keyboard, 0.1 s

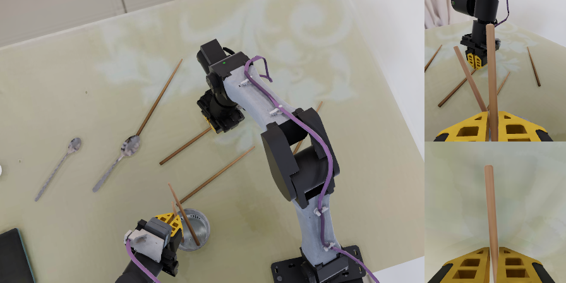R 6 1047 331, -19 97 -15, 60 -1 -80, 4. L -74 886 89, 46 28 85, 89 -14 -44, 3. Camera 1060, 0 96 26, 100 0 0

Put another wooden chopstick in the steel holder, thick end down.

R> x4 L> z20
